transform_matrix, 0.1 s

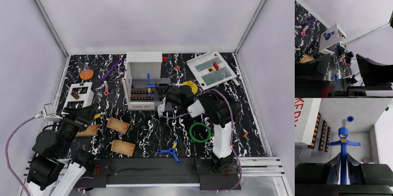R 400 -30 114, 47 88 -10, 16 3 99, 18. L 153 237 322, 96 -27 0, -15 -52 84, 86. Camera -183 11 959, 52 1 -86, 0 -100 -1
right matrix: -0.868 0.161 0.469 0.400 0.479 0.030 0.877 -0.030 0.127 0.986 -0.103 0.114; gripper: 0.018
left matrix: 0.228 -0.149 0.962 0.153 0.810 -0.520 -0.272 0.237 0.541 0.841 0.002 0.322; gripper: 0.086

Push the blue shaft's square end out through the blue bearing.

right matrix: -0.856 0.033 0.516 0.418 0.516 -0.002 0.856 -0.024 0.029 0.999 -0.016 0.134; gripper: 0.000
left matrix: 0.228 -0.150 0.962 0.153 0.810 -0.520 -0.273 0.237 0.541 0.841 0.003 0.322
